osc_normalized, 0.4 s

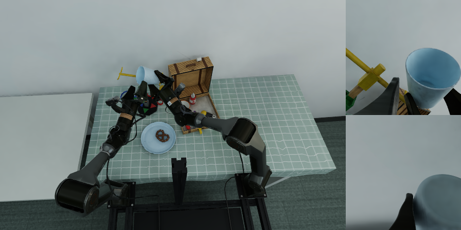R 414 110 315, 81 53 23, -13 56 -82, 61. L 353 173 341, 92 -33 20, -37 -61 70, 92. Camera -155 49 981, 50 -1 -87, -7 -100 -2

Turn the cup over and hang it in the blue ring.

[-0.005, 0.004, 0.001, 0.000, 0.000, 0.000, 0.59, 0.048, -0.017, 0.011, -0.010, -0.013, 0.015, -0.86]
